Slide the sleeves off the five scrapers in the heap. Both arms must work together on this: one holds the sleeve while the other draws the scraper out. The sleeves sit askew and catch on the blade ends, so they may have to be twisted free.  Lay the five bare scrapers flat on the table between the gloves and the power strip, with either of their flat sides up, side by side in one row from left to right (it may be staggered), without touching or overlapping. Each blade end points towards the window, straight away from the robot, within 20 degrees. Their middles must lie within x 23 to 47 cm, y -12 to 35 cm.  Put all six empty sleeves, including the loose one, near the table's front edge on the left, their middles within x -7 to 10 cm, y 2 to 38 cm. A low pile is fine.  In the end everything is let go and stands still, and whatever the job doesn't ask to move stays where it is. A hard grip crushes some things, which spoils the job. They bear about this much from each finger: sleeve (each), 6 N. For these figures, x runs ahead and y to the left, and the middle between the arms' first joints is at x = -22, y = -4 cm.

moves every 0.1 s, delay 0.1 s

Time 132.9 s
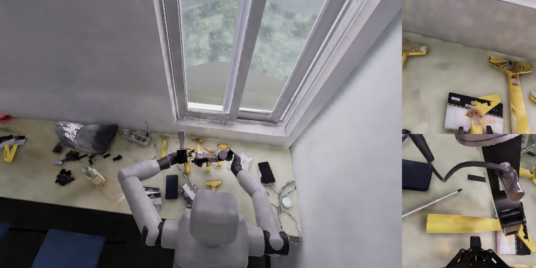C558 R487832401417555511498478597000e574768326 L479830413502587550599490513037e420739336

L501507504
L502507504
L502507503e503513498
L502509502e503515497
L501511500
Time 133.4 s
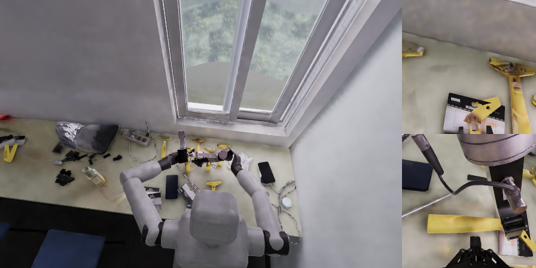C558 R487832401417555511498478597000e574768326 L480832416503586551599489513037e421744336

L500512498
L500511495497500500462
L500511493497500500462
L502510492498501500476
L500505496499501500494
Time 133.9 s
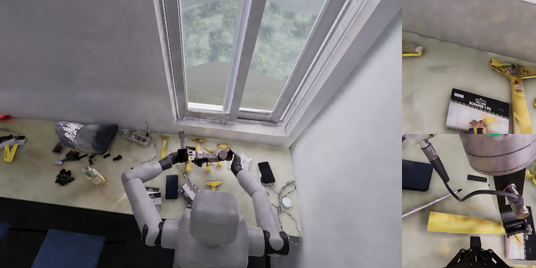C558 R487832401417555511498478597000e575768326 L480834417503586550598489514003e422746336

L500504496
L500504496
L500504496
L500504496
L500504497
L499504497
L499504497
L499504497
L499504497
L499504497
L499504497
R502496500 L499495496
R504492500 L499487496
R507489499 L500477496
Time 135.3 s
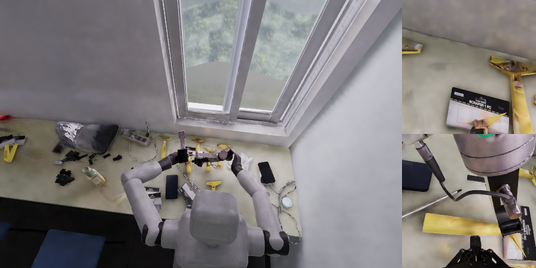C558 R487832401418555511498478597000e575768326 L480834416503587549599489513000e421746336

R508487499 L501469498
R508487499 L503474487500502500540e486501490
R508487498 L503481476500504501540e484506486
R505492499 L504491467499504500533
R502497500 L504495466499504500513
